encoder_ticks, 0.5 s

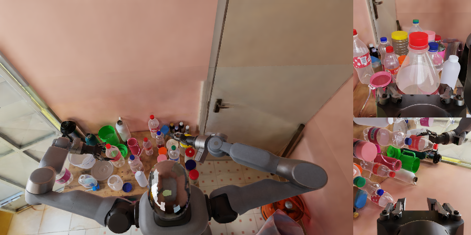R joints -71 -30 55 140 11 2 -11, 383 -15 431, 52 72 -46, 3 52 85, 44. L joints 114 23 -46 -71 -83 -34 84, 406 345 230, -2 -86 -51, -100 3 -1, 78. Camera -157 -23 1407, 56 -3 -83, -9 -100 -2
1235,1708,2672,3637,2172,2076,1927,44,3342,2314,1520,1244,1100,1659,3008,78

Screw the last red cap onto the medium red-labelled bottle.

1278,1831,2580,3575,1862,2294,1986,45,3486,2316,1433,1281,1114,1614,2980,62
